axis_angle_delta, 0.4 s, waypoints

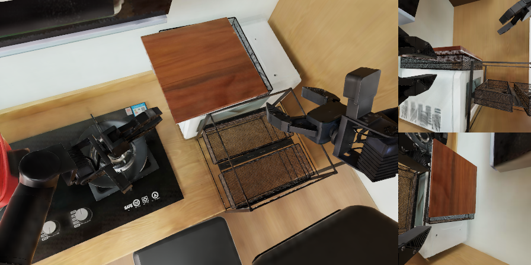R 377 -232 405, 80 12 -59, 15 -99 0, 103. L 481 44 234, 35 -94 2, -1 -3 -100, 35. Camera 183 124 906, 29 -25 -92, -32 -94 15

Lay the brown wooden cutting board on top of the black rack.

left position: 4.4 1.5 4.3; rotation: 0.46 -0.22 -0.86 2.3; gripper: 3.4
